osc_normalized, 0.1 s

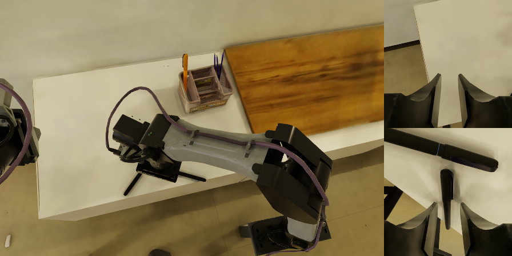R 209 -36 16, 0 0 -100, 90 -44 -1, 32. L 298 249 201, 80 -14 -58, -18 -98 0, 24. Camera 65 18 737, 33 -16 -93, -19 -98 10

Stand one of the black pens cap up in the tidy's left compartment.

[0.001, -0.001, 0.005, 0.004, -0.002, 0.000, 0.27, 0.000, 0.000, 0.000, 0.000, 0.000, 0.000, 0.45]
